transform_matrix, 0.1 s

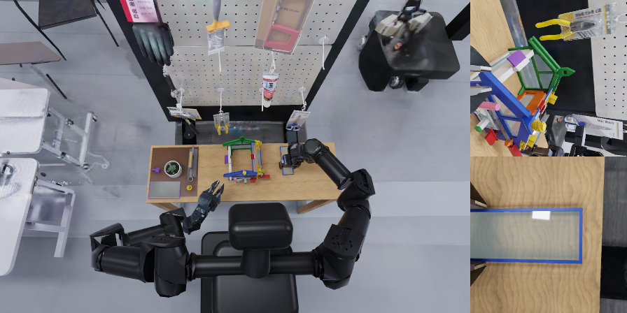R 427 -235 84, -1 -1 -100, 2 -100 1, 56. L 311 114 204, 81 -48 -33, -51 -86 0, 17. Camera 63 48 1354, 32 -1 -95, -3 -100 0
right matrix: 1.000 0.021 -0.008 0.427 0.021 -1.000 -0.011 -0.235 -0.008 0.011 -1.000 0.084; gripper: 0.056
left matrix: 0.287 -0.507 0.813 0.311 -0.164 -0.862 -0.480 0.114 0.944 0.004 -0.331 0.204; gripper: 0.017

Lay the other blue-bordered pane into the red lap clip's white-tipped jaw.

right matrix: 1.000 0.021 -0.007 0.429 0.021 -1.000 0.006 -0.231 -0.007 -0.006 -1.000 0.108; gripper: 0.015
left matrix: 0.286 -0.507 0.813 0.311 -0.164 -0.862 -0.480 0.114 0.944 0.004 -0.330 0.204
